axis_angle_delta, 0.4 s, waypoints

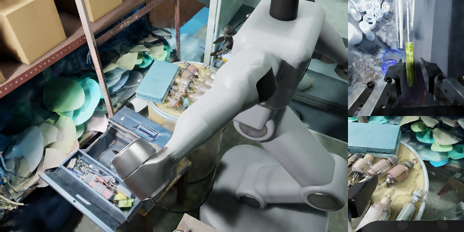R 307 -325 317, 78 22 -58, 28 -96 2, 100. L 304 267 43, 22 -29 -93, 3 -95 31, 25. Camera -82 755 1109, 32 -58 -75, -87 -49 0

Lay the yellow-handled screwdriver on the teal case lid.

left position: 0.5 -0.8 -2.8; rotation: -0.03 0.99 0.11 0.2; gripper: 2.4
